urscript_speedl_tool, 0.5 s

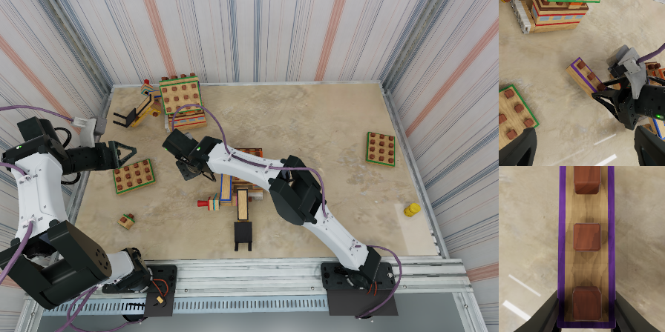R -189 788 449, -28 87 41, 84 1 54, 31. L -341 626 400, 52 63 58, 84 -49 -24, 69. Camera 845, -1 87 49, 100 1 0

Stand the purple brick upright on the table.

speedl(in_tool([-0.004, 0.001, 0.002, 0.00, 0.00, -0.01]), a=5) # right
rq_move(255) # right
speedl(in_tool([0.000, -0.003, -0.026, 0.02, 0.03, -0.21]), a=5) # left
rq_move(60) # left
